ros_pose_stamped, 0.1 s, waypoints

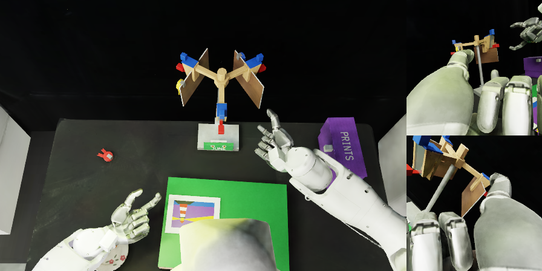R 564 -110 289, 76 64 12, -4 -14 99, 93, tips -62 -45 199, -60 -152 199, -22 -77 99, -1 -79 92, 17 -86 81. L 366 213 200, 56 -54 63, 0 -76 -65, 48, tips -50 70 198, -49 127 199, -20 76 100, 0 77 94, 19 84 83. Camera 49 44 1232, 45 1 -90, 2 -100 -1
right_pose: {position: {x: 0.5635, y: -0.1096, z: 0.2892}, orientation: {x: 0.303, y: 0.591, z: 0.691, w: 0.285}}
right_gripper: {position: 0.0926}
right_thumb: {thumb_x: -0.0619, thumb_y: -0.0453, thumb_z: 0.1994}
right_index: {index_x: -0.0602, index_y: -0.1524, index_z: 0.1987}
right_middle: {middle_x: -0.0216, middle_y: -0.0770, middle_z: 0.0995}
right_ring: {ring_x: -0.0012, ring_y: -0.0793, ring_z: 0.0920}
right_little: {little_x: 0.0166, little_y: -0.0856, little_z: 0.0807}
left_pose: {position: {x: 0.3660, y: 0.2133, z: 0.1997}, orientation: {x: -0.273, y: 0.334, z: -0.897, w: 0.102}}
left_gripper: {position: 0.0478}
left_thumb: {thumb_x: -0.0501, thumb_y: 0.0705, thumb_z: 0.1983}
left_index: {index_x: -0.0487, index_y: 0.1275, index_z: 0.1992}
left_middle: {middle_x: -0.0203, middle_y: 0.0758, middle_z: 0.1000}
left_ring: {ring_x: -0.0001, ring_y: 0.0775, ring_z: 0.0939}
left_little: {little_x: 0.0188, little_y: 0.0844, little_z: 0.0831}

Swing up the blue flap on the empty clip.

right_pose: {position: {x: 0.5516, y: -0.1064, z: 0.2967}, orientation: {x: 0.259, y: 0.612, z: 0.677, w: 0.314}}
right_gripper: {position: 0.0945}
right_thumb: {thumb_x: -0.0618, thumb_y: -0.0458, thumb_z: 0.1995}
right_index: {index_x: -0.0596, index_y: -0.1514, index_z: 0.1990}
left_pose: {position: {x: 0.3661, y: 0.2133, z: 0.1996}, orientation: {x: -0.272, y: 0.335, z: -0.896, w: 0.101}}
left_gripper: {position: 0.0492}
left_thumb: {thumb_x: -0.0496, thumb_y: 0.0716, thumb_z: 0.1981}
left_index: {index_x: -0.0480, index_y: 0.1259, index_z: 0.1989}
left_middle: {middle_x: -0.0204, middle_y: 0.0760, middle_z: 0.0999}
left_ring: {ring_x: -0.0001, ring_y: 0.0775, ring_z: 0.0938}
left_little: {little_x: 0.0187, little_y: 0.0845, little_z: 0.0830}
